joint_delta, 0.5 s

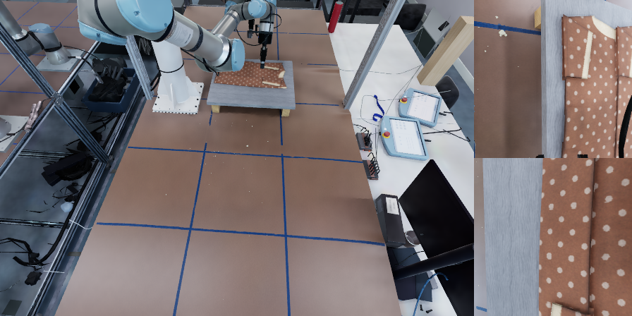R joints 28 -4 48 -121 99 -114, 478 81 180, -4 -49 -87, 5 87 -49, 36. L joints -53 -92 -111 -135 -140 -72, 404 330 226, -1 -50 -86, -2 -86 50, 36. Camera 418 -1121 1002, -4 57 -82, 100 7 0

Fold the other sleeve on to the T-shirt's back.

R600261738755667560501 L500500500500500500501
